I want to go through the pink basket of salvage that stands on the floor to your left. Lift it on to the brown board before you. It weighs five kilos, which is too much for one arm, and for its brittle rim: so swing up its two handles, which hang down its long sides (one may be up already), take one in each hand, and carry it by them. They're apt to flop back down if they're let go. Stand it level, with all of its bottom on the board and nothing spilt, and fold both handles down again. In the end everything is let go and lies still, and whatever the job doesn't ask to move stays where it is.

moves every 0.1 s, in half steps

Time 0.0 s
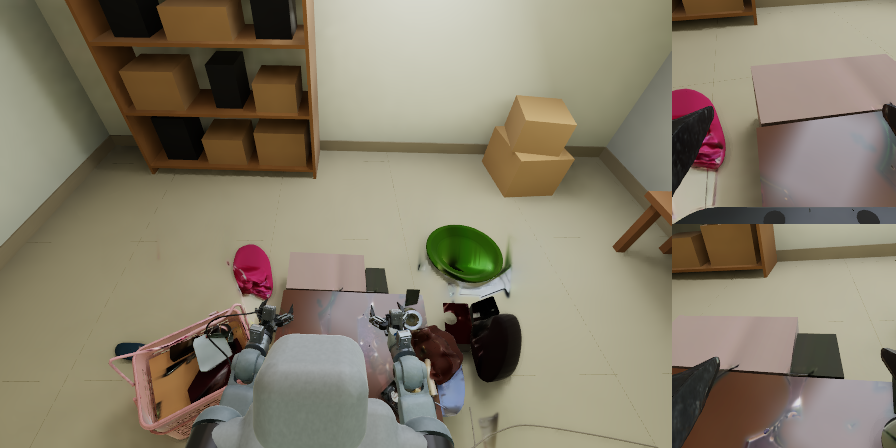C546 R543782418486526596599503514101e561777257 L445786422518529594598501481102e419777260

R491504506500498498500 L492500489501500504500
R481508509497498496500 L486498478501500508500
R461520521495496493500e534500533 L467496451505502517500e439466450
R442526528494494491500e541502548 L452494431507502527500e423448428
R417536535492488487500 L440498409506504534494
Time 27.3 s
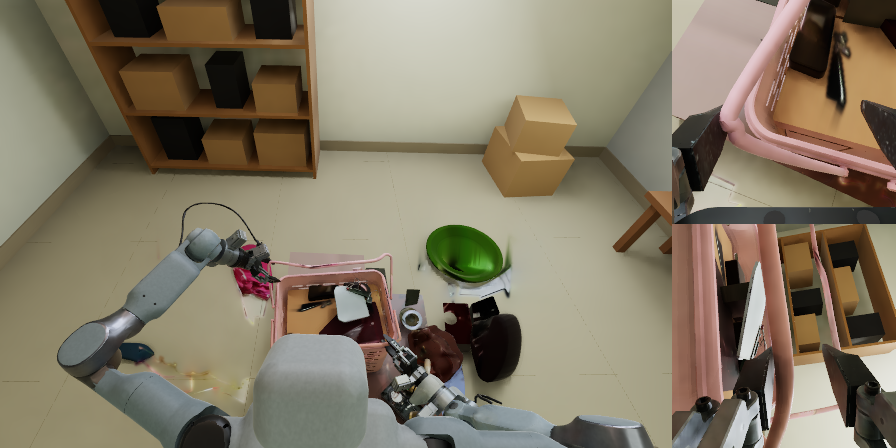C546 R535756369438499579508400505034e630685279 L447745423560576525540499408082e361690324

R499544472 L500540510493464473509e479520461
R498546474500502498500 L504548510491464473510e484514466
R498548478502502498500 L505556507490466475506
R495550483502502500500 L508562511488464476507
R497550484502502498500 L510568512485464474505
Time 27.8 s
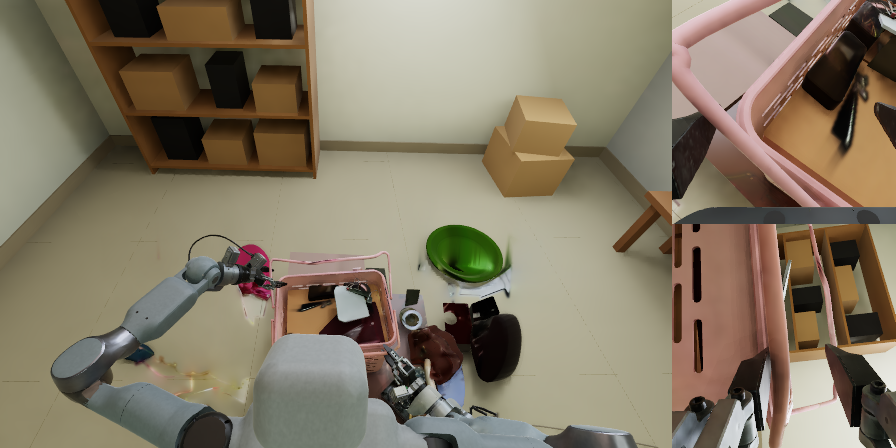C546 R536765366440498580506400502037e631695277 L449756426567564539563481424094e357695317

R496550487502502498500 L512564508482466477500
R492550489502502498500 L509564505480466479500e501500504
R491548493502502498500 L506556497478466479500e501490504
R491548495502502498500 L507558483472470480500
R489546498502502500500 L506542479471472483500
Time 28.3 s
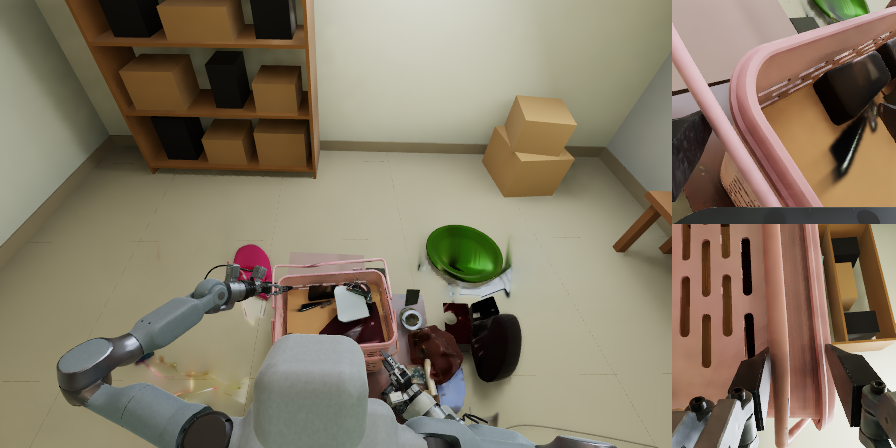C546 R535777366442496582503400497037e629709275 L451772427566558549576451456098e357697317

R490544500502502500500 L503532473469474483500
R490538502502502498505 L503522469465478484500
R490534502502500498505 L501518469462480482500e500484500
R488530500500500500506 L502508477464484482500e503480508
R489528498500500500500 L499506480462488482500
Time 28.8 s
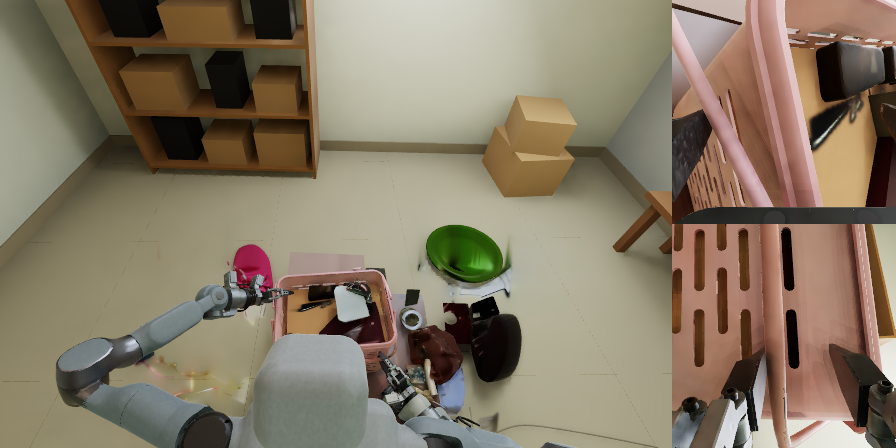C546 R534784368444494583502400494042e627719273 L452777419567561542572431487098e357695316

R489520496 L498502486464492480500
R491514495e494516489 L494504491468492479500
R491508493e496510489 L493504495477494484500
R492506491 L493508495484498491500e506490513
R492504489 L496506499493500497500e504488511
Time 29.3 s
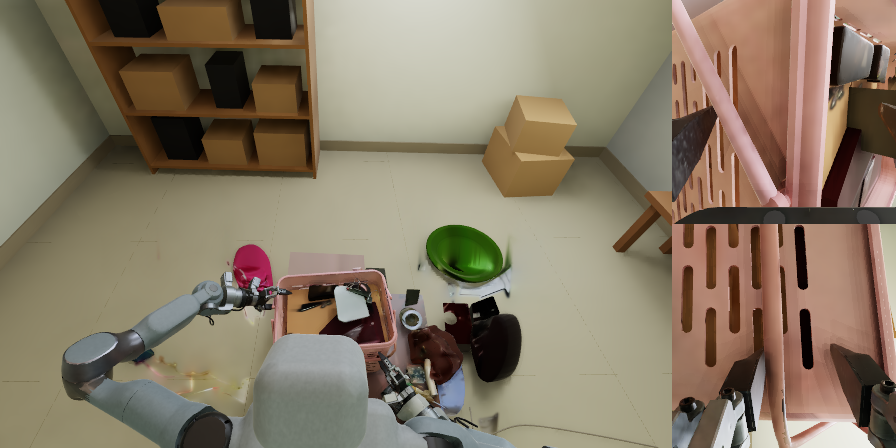C546 R534786368445494583501400493044e626722272 L452779416575559530559420510098e358695320

R490504490 L494500503
R490504490 L497496505
R493502493 L498496502
R495500495 L498498502
R497500496 L498498502
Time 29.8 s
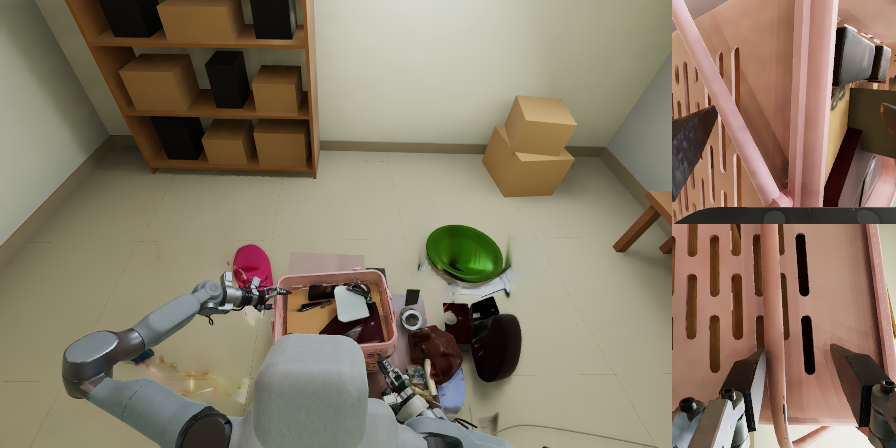C546 R533787368444494583502400494044e626722272 L452779416575559530559420510098e359694320

hold
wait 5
R501502494 L494496499
R504504487 L487490496500498500500
R509504472500502500506 L470480493502494500500
R515502459500502500506 L463472486504492499500
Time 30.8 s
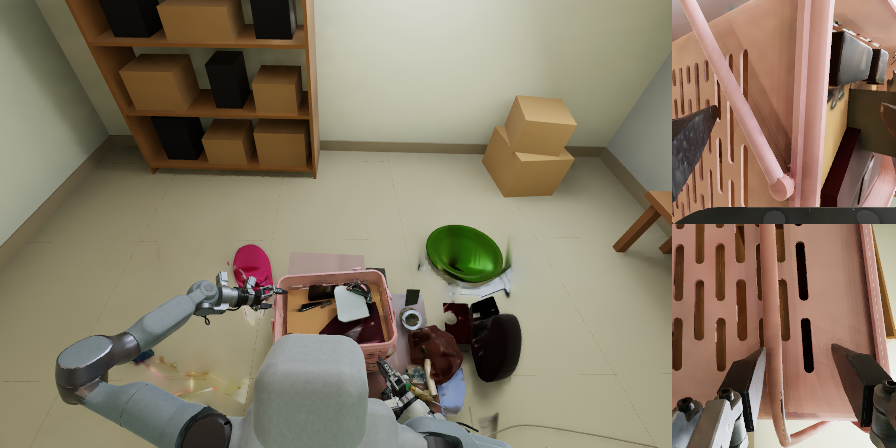C546 R534787363444494583502400494047e626720271 L447776415574559532560420511098e357694315

R517494444500500500512 L452464482508490501500
R518486438500500500509 L448458479510490500500
R516472442500500500512 L448450481510488500500
R513460449498500500508 L452448482508488501500
R509462468498500500506 L469456487508492501500
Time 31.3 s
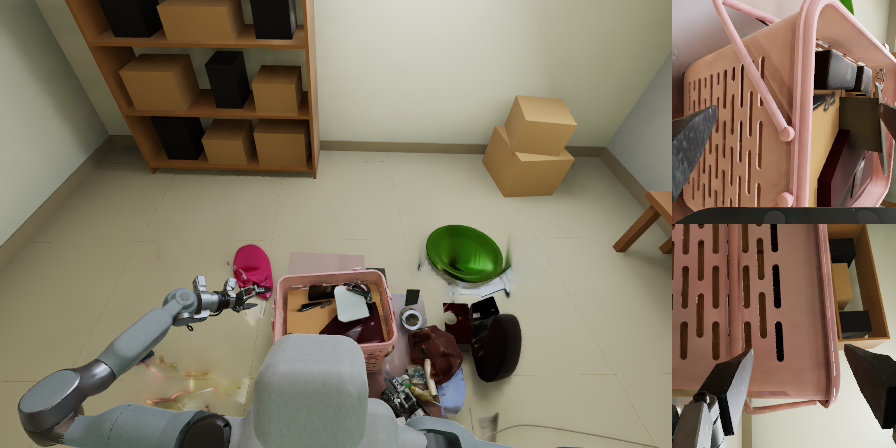C546 R538781350444494583502400494062e629710272 L434766411569558544560421511098e352694297

R505472481 L482470491506496499500
R503486493 L495486495
R502496498 L500496498
hold
hold
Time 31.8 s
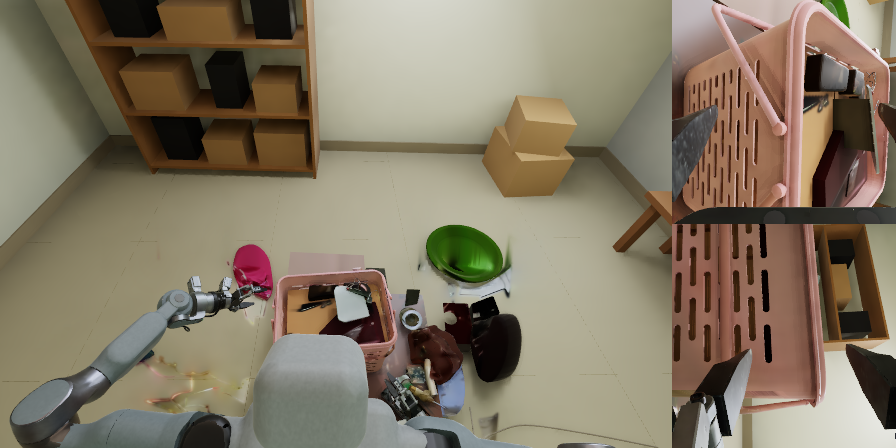C546 R538778348444494582502400495064e630706273 L432763410568557546559420510098e351695293

hold
hold
hold
hold
hold
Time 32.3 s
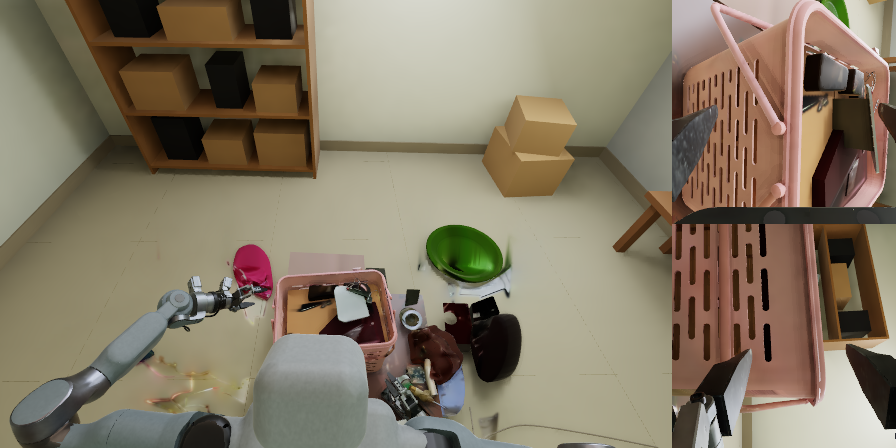C546 R538778348444494583502400495064e630706273 L432763410569556546559420510098e351695293

hold
hold
hold
hold
hold
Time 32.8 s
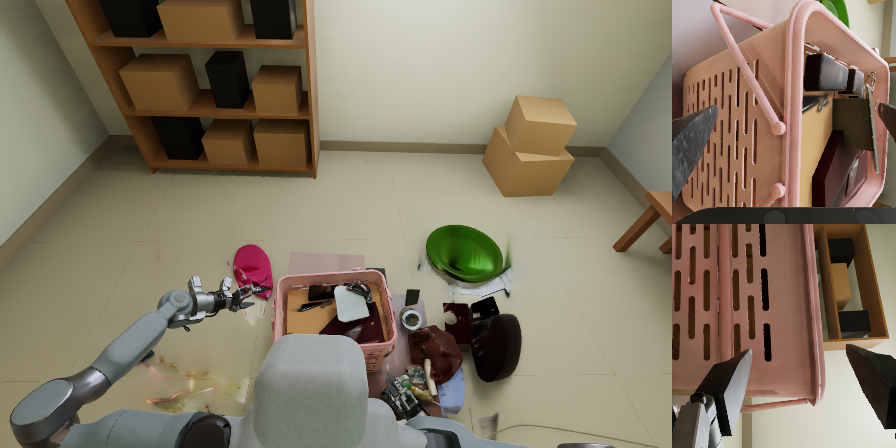C546 R538778348444494583502400495064e630706273 L432763410569556546559420510098e351695293

done
